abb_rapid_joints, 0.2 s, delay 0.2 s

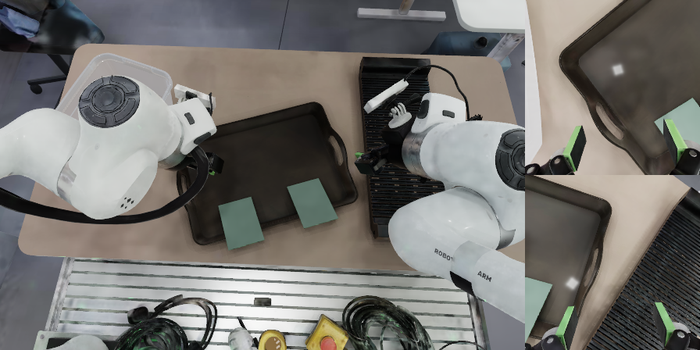R joints 19 -15 3 -156 2 172 -18, 482 -223 265, 48 19 -86, 60 -78 17, 88. L joints -15 -12 -16 -145 -1 144 -18, 424 162 244, 18 -7 -98, -18 -98 4, 88. Camera 153 2 906, 36 2 -93, 5 -100 0
T_ROB_R: MoveAbsJ [18.9,-15.1,2.9,-155.9,1.9,172.1,-18.0], vmax, fine, tool0;
T_ROB_R: g_MoveTo 87.8;
T_ROB_L: MoveAbsJ [-14.8,-12.5,-16.1,-144.9,-1.5,144.4,-17.9], vmax, fine, tool0;
T_ROB_L: g_MoveTo 87.8;

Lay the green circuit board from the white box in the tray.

T_ROB_L: MoveAbsJ [-16.2,-3.4,-19.4,-133.3,-9.0,126.6,-35.0], vmax, fine, tool0;
